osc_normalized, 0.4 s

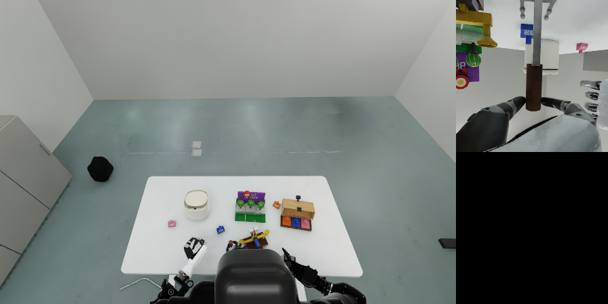R 309 29 101, 84 48 -27, -50 86 -3, 20, tips -25 138 199, -32 175 214, -39 127 163, -60 130 156, -81 134 150. L 342 208 98, 91 35 -23, 34 -94 -11, 0, tips 29 123 188, 30 160 196, 37 127 148, 58 132 141, 79 136 135. Camera -72 22 1126, 69 1 -73, -2 -100 -3

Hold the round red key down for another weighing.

[-0.003, 0.000, -0.002, 0.000, 0.000, 0.000, 1.00, 0.000, 0.000, 0.000, 0.000, 0.000, 0.000, 0.000, 0.000, 0.000, 0.000, 0.000, 0.000, 0.000, 0.000, 0.000, 0.000, 0.000, 0.000, 0.000, 0.000, 0.000, 1.00, 0.000, 0.000, 0.000, 0.000, 0.000, 0.000, 0.000, 0.000, 0.000, 0.000, 0.000, 0.000, 0.000, 0.000, 0.000]
